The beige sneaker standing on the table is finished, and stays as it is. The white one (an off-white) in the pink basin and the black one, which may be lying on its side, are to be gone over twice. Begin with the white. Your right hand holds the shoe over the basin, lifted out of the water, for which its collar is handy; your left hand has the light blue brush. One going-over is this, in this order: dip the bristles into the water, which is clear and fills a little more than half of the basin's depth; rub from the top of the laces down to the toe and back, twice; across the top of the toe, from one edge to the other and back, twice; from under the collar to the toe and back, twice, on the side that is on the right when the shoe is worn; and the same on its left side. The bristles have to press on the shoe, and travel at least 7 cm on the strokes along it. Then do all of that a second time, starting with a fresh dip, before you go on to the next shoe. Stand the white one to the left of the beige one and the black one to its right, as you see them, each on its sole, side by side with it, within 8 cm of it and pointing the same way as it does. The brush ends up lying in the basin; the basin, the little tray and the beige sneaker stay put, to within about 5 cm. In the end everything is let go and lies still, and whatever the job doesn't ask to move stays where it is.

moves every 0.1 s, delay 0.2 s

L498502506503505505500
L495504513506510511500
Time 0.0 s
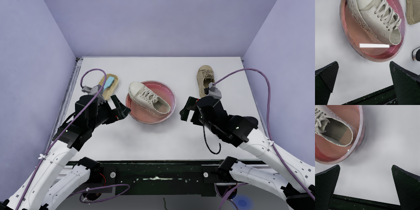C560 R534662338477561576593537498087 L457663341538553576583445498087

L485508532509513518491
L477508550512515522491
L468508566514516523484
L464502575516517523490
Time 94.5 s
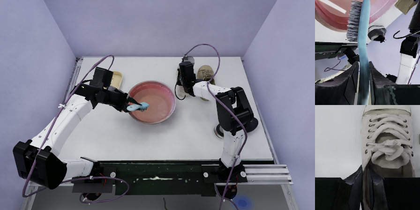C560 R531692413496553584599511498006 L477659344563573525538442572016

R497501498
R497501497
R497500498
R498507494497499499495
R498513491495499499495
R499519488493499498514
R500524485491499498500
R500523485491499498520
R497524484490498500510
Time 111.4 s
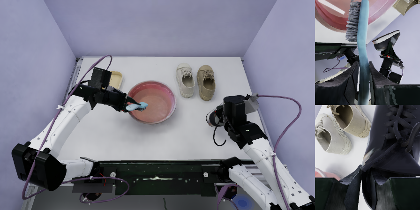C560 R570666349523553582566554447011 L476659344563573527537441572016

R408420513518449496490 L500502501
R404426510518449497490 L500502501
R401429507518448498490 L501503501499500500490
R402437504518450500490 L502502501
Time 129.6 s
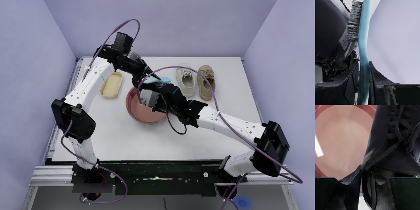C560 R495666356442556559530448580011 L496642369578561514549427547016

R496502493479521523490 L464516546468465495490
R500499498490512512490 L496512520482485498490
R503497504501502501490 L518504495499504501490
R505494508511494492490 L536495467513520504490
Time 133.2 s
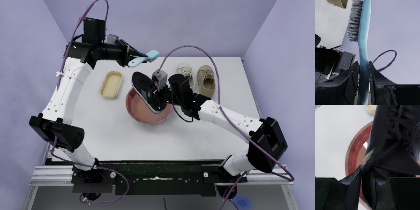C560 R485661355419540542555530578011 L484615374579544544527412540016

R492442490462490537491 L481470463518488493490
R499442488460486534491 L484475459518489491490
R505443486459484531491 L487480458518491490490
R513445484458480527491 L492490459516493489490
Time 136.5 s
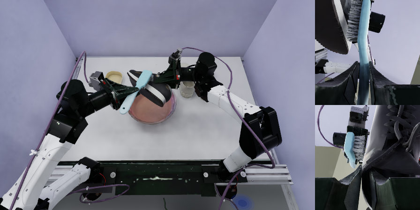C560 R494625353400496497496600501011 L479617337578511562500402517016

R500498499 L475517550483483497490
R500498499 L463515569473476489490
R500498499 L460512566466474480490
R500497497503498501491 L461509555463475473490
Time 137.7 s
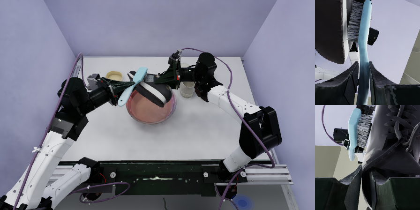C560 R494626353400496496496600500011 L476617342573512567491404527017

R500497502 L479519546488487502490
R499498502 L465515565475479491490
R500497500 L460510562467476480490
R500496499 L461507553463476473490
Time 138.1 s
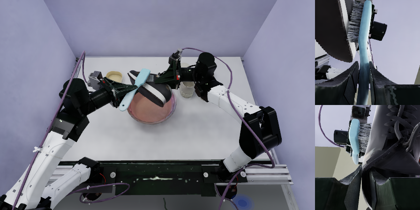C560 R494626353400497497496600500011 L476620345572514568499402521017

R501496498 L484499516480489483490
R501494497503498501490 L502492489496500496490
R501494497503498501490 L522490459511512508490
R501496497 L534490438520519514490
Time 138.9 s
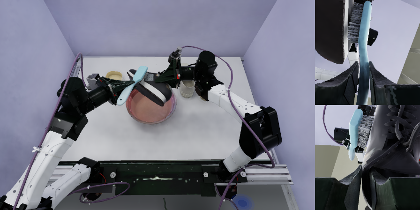C560 R494624353400496496496600502011 L476616342573511567487405530017

R500510511506508499491 L495498498514501514490
R501515521514515498491 L486491501516498514490
R503526532522524492491 L476504504511496518490
R506536539526531487491 L469520506506494522490
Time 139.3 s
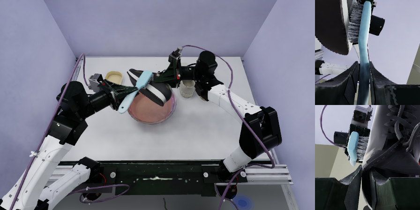C560 R494624353400496497495600507011 L478617338576511564497402520017

R507544537528532479491 L469542513494497527490
R507550532529531473491 L471556517485500529490
R504551520529526467491 L477565521476507529490
R502551507529521463491 L482575525469512527490
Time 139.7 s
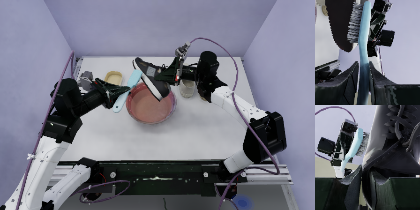C560 R495628361402501521508594534011 L469622342567522571514403518017

R502554493527514458491 L494578514466521523490
R505556485525509455491 L503573502466526518490
R508558482520504457491 L515563486470529511490
R510558480515501459491 L523554478474529506490
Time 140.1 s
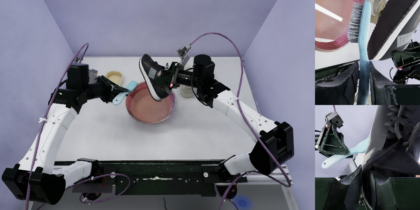C560 R494636362412520543543572554011 L464647355560560552539420546017

R510548484508499469491 L526550480481523502490
R509538488503498478491 L527548486487518500490
R508525494501499487491 L521542496494511498490
R505515498501499493491 L516543501497508497490
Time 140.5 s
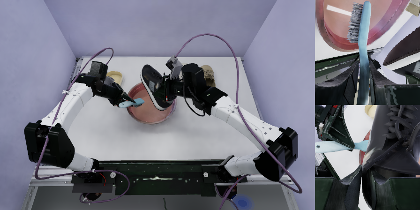C560 R494648355422542547563546563011 L469668353562576520557439555017

R503510499501499496491 L512530502499506497490
R501507499 L509517502501505496490
R500507498 L505495497502505496490
R500506498 L502481492501505496490
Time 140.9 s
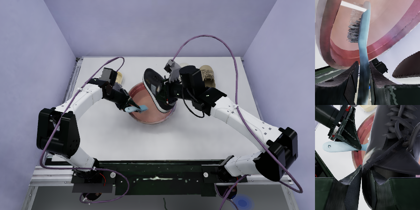C560 R496652354426547547566540564011 L473682354562578513561443555017

R499506498 L497461483500504496490
R499506498 L493442476499502496490
R498506500500497500491 L492419471505499493490
R498505502500496502491 L491407468510496490490
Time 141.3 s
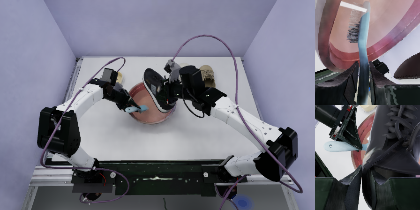C560 R496652354426547547566539564011 L473681353562577513562442553017

R497503505503493504491 L494405467516494486490
R495501508505490506491 L498406469519493483490
R495498510509486507491 L506410481521495480490
R493496510512483509491 L512412492522497478490
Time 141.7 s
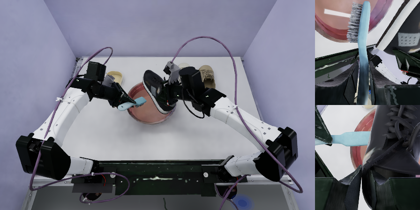C560 R496654354424548545564539566011 L470656347566569529555429544017

R489493504516479510491 L525419511520502477490
R487492498518476510491 L535423524518505477490
R485488494519477510491 L545437528514509479490
R485483493519478511491 L551451527510512482490
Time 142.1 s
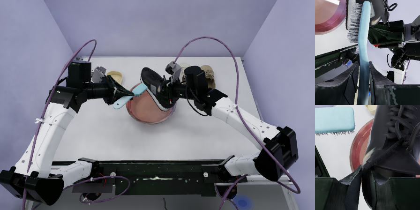C560 R496653355417539539553535577011 L473633346574549545539413530016

R488483496516484510491 L542466517507511486490
R491484498512488509491 L532473509506509490490
R494488501508493506491 L517476501506506493490
R497492502505495504491 L509476497506505495490
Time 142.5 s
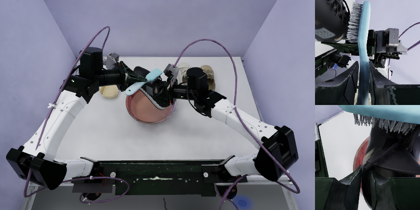C560 R493650352408527529536526589011 L486625355584536542529407522016

R498495502503496503491 L505479497505504496490
R499497502502497503491 L504482497504504496490
R499497503502497503491 L504485497503504497490
R499497503502498502491 L503486497503504497490
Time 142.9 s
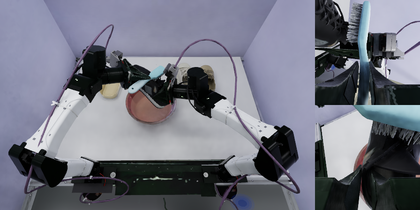C560 R492648352407524527533523592011 L488623355585532541527405519016

R499498503 L503488497502503498490
R499501502 L502492497
R498502501 L501496498
R499503502
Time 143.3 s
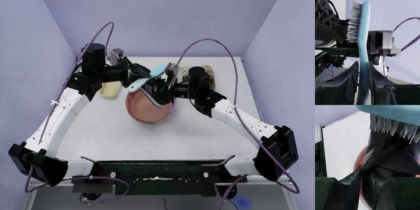C560 R492647352406521526531522593011 L489620355587529540525404516016

R499504502
R500503501
hold
hold
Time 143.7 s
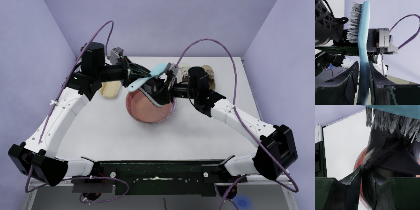C560 R492647353406521525530522593011 L489619355588528539524404515016

hold
L498513500498500501490
L496524499496501501490
L495531499494501502490
L494537499492500503490
L484524505494496502490
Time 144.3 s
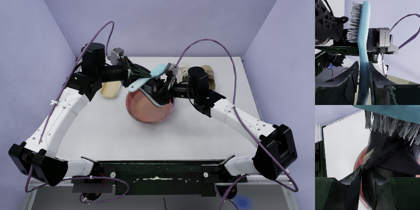C560 R492648353406521525530522593011 L490621354588529538525404516016

L473514512496491500490
L452512524510488506490
L437513530522488512490
L442508526522489512490
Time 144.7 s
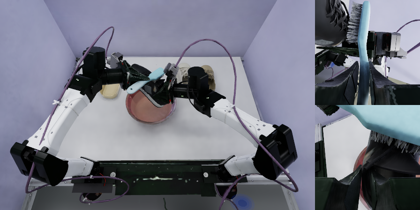C560 R492648353406522525530522593011 L486626357586532540525406522016

L452506521516490510490
R500498501 L483508505502495503490
R500498501 L505509493491499497490
R500497501 L531509480481504492490
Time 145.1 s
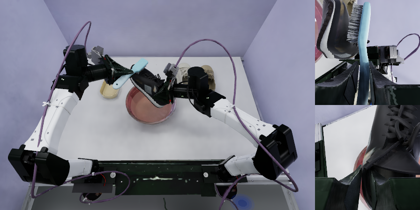C560 R492648353406522525530523593011 L470625365578530555530405510017

R500497501 L550508470473507488490
R500497501 L552511467481512493490
R500497500 L542514472491513500490
R500497500 L509514493497503502490
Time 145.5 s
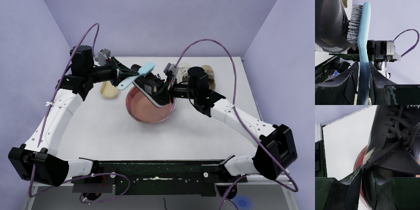C560 R492648353406522525530523593011 L477625361582530548525405517017

R500497500 L485512509498494502490
R500497500 L457511524511489507490
R500497500 L438512533523487513490
R500497500 L440510530522488513490
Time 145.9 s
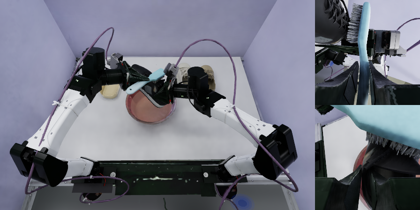C560 R492648353406522526530523592011 L486625356587531539524405522017

R500498500 L452506521516489510490
R500497500 L484506504502495503490
R500497500 L505507492492498497490
R500497500 L531507479481504492490
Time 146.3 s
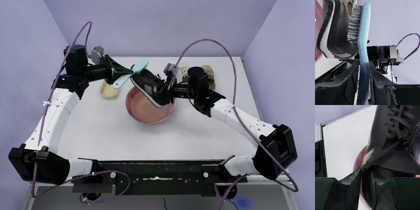C560 R492648353406522525531523592011 L470626365579530554529405510017

R500497500 L550506469473507488490
R500497500 L551509467482511493490
R500497500 L541512471492512500490
R500497500 L519507487501507502490
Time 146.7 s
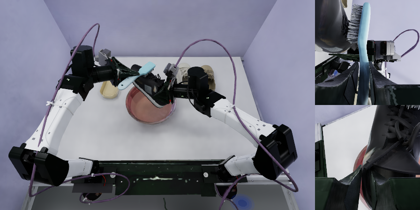C560 R492648353406522525531523592011 L480625360584530545524405519016

R500498500 L505500498504502502490
R501501501503499500491 L495494509508498503490
R502504501506498498491 L490487515513496504490
R502508502511497496491 L481485529517493507490
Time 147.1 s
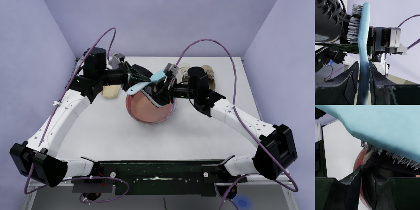C560 R492648353406522526530523593011 L489624353588530536524405520017

R503512503516495494491 L473487541518490509490
R502509504518495494491 L468495549514488511490
R501505504520495494491 L466502550509487512490
R500502503515496496491 L473508537504490510490
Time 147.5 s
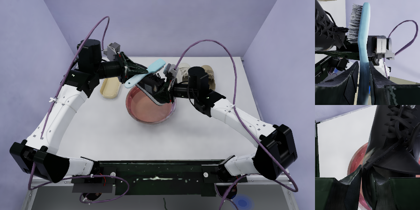C560 R493648354406522526529511595011 L485617361586527544526404507016

R500500502511497497491 L479509524501492508490
R500500500506498498491 L484515512499494506490
R500501499503499499491 L487517507497496505490
L486522507496496505490
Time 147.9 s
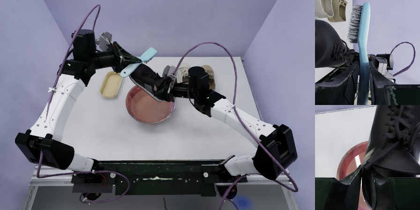C560 R493648355406521526526496596011 L479617372580530552532405504016

L485528507494495505490
R498501494486502503491 L485525494495496504490
R497502490472505507491 L484521480497496503490
R495500486457508511491 L476523460498494503490
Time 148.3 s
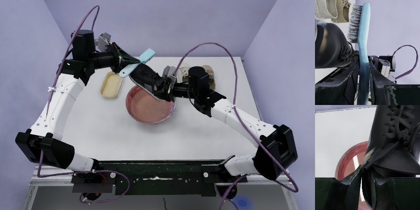C560 R493647355406521526526494596011 L477619372579532553534406507016

R494498484447510514491 L468519443500492503490
R496497489456510512491 L465521447500491503490
R497497493467508509491 L467523462499490503490
R499500500494502502491 L485523496496495503490
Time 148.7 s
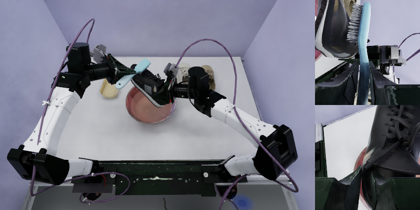C560 R492648352405521525529522593011 L474624364577534554534407511017

R501503506516497495491 L502525522492500503490
R503504512535493490491 L516516545493503503490
R504504516547491487491 L524503558496505503490
R501500511541490490491 L519497550500503503490
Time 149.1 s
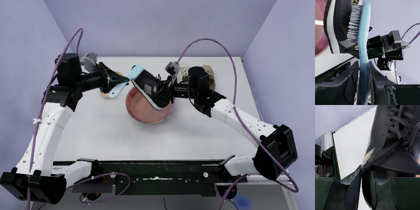C560 R492647352406522526532535588011 L468625357575534557533406512017

R498497506531491493490 L510494537503501503490
R495496497505496501490 L498497505503498503490
R493496490484500507490 L492498483503498503490
R492495484464504512490 L482507459502496503490
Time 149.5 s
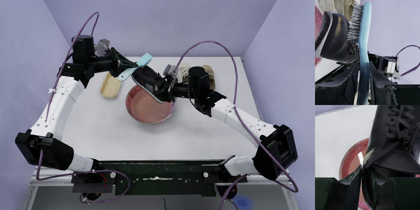C560 R494649356407523529530502595011 L475624372578535552534407512017

R491495480451507515490 L473515441502494503490
R492496481457505513490 L469522446500492503490
R493496485468503510490 L468523462500490503490
R496499492494498502490 L485521497497495503490
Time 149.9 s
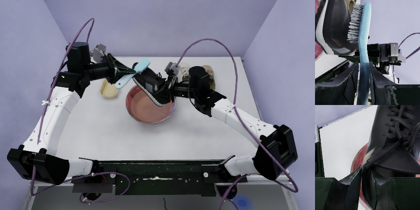C560 R493648354407522529534527590011 L472624361577534554534406510017

R498502499516493496491 L501524522493499503490
R500503505534490491491 L516515546493503503490
R501503509546487487491 L523503559497505503490
R498499505541486490490 L520496551501503503490
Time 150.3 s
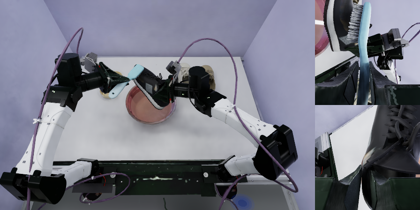C560 R493648354407523529536535587011 L469625357575534557533406512017

R495497500531488493490 L510493537503500503490
R494496497519491497490 L503490516505499502490
R493496495512492499490 L501487506506499502490
R494498494507494500490 L500489501505499502490
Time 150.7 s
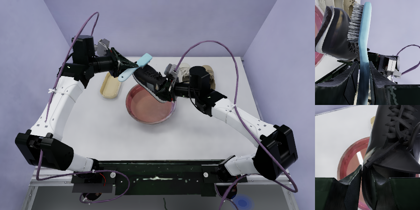C560 R495649357408523530531501595011 L475624372578535553534407512017

R494500494503495500490 L499489501505499502490
R495506498505500496490 L502488500502500501490
R497511504507505493490 L506488500500501500490
R499524505511511484490 L519500500493505502490
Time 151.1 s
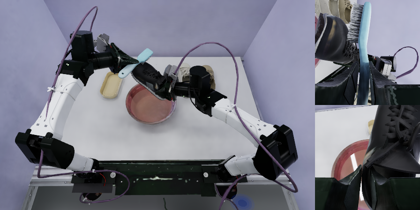C560 R494647357407521529529493596011 L476619373578532554534406507017

R501535506513517476490 L530514501485509504490
R506544501514519467490 L540536501475511507490
R512551497513520462490 L543553500467512510490
R519549499511519462490 L538559490464510511490
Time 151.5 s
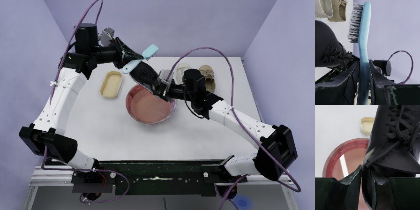C560 R491650358412527538533477592011 L483615374581534548534406507017

R523542503510518464490 L532556482464507511490
R522533507506514472490 L519540475472504510490
R518526508503511479490 L510524476480502507490
R512521508501508486490 L501511483488500505490
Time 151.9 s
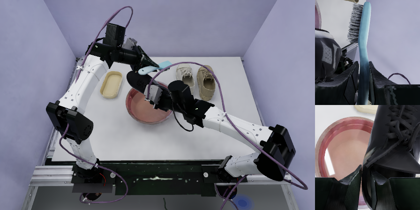C560 R491659354427545551532456584011 L497632375582552525544416530017

R508520505499506490490 L497506491493499504490
R506519503498504492490 L495505495495498503490
R504518501497503493490 L496504497496498503490
R504518501497503494490 L496506498496498503490
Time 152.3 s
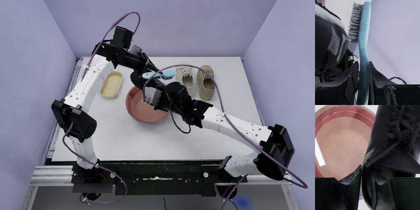C560 R494661356434549557532449580011 L500635370580557517548421538017

R504518501496503494490 L496506498497498503490
R503516501496503494490 L496505498498499502490
R502512500497502496490 L497504499
R501504500 L498502499
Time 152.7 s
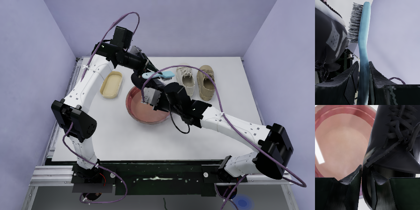C560 R495663356437551558531449580011 L499635370579558517549422540016

L499502499
R500497500 L499502499
R500497500
R500497500
